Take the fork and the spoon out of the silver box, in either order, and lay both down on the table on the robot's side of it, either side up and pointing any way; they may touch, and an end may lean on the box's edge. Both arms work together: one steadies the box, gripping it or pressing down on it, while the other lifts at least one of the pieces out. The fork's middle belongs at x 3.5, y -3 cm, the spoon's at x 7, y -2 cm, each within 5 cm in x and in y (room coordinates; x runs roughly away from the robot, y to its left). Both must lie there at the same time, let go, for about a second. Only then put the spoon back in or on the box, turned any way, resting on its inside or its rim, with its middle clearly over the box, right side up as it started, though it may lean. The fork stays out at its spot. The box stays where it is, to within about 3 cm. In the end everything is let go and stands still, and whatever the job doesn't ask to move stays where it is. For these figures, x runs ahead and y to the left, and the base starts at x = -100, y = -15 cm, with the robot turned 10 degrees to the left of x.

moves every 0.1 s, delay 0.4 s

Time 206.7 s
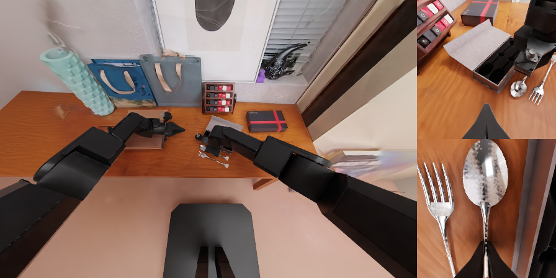C560 R507665324499600499543501590004e569590284 L469641345590540518520500402000e408582277

R500500500500500500515
hold
hold
hold
hold
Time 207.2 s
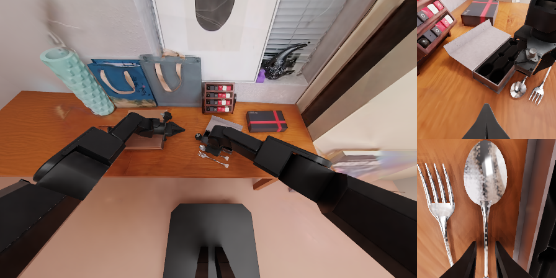C560 R507665324499600499543501590020e569590284 L469641345590540518520500402000e408582277

R500492500
R500484500
R499477502
R498474503
R498482504
R497491503
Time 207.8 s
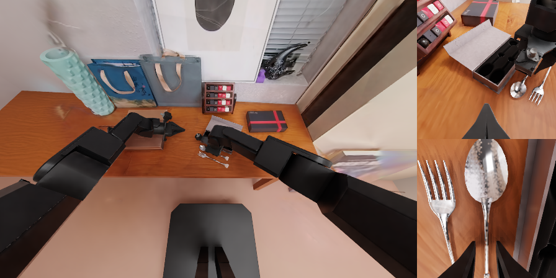C560 R508663324500600498543501590021e570590284 L469641345590540518520500402000e408582277

R499497500
R499498500
hold
hold
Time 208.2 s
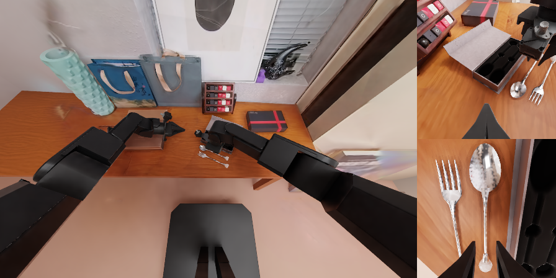C560 R507657324500600499543501590021e573589284 L469641345590540518520500402000e408582277

R500504500
R500508499
R500511498e499496504
R502510498e499495506
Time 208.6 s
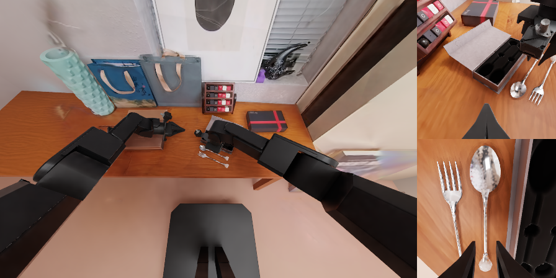C560 R507657325499600499543501590021e573589284 L469641345590540518520500402000e408582277

R504509499
R504509502
R504511500
R503511499
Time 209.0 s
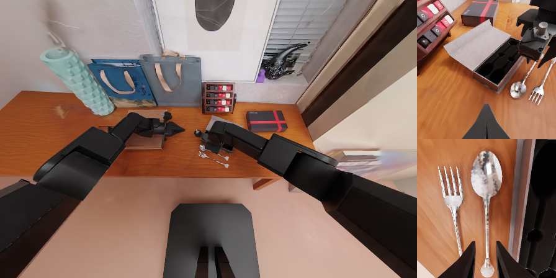C560 R506658324498600499543502590021e572589284 L469641345590540518520500402000e408582277

R501508498
R501506498
R500504498
R500504498
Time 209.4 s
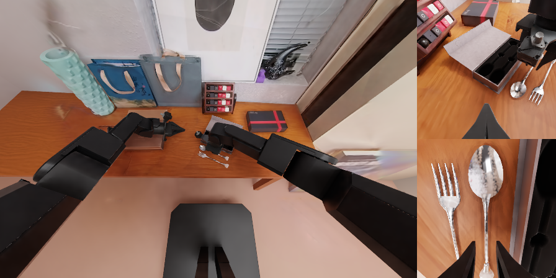C560 R507661324498600499544502590021e572588285 L469641345590540518520500402000e408582277

R500504498
R500504498
R500503499
hold
hold
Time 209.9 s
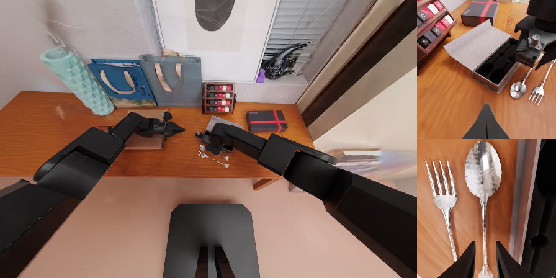C560 R508662324498600499544501590021e572588285 L469641345590540518520500402000e408582277

hold
hold
hold
hold
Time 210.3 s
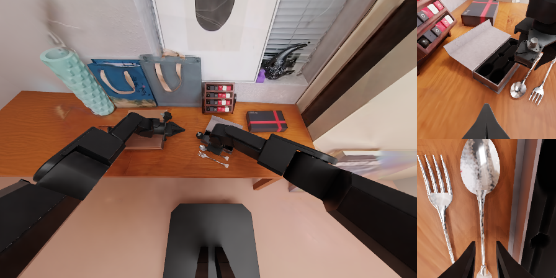C560 R509663324500600499544501590021e572588285 L469641345590540518520500402000e408582277

hold
hold
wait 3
R500502499
R499504498500499500500
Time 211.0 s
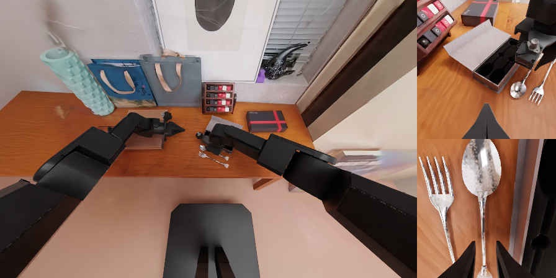C560 R508663324500600499544501590021e572588285 L469641345590540518520500402000e408582277

R499503498
hold
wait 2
R500503499
R500506499
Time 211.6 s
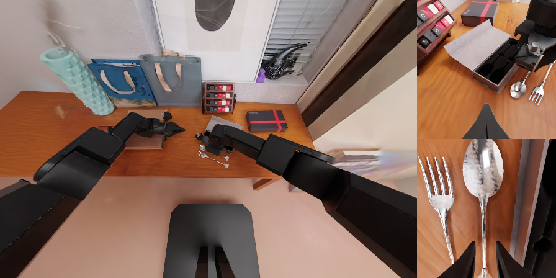C560 R508663324500600500543500590021e571588285 L469641345590540518520500402000e408582277

R501506499
R501507498
R500508498
R500506498
R500504497
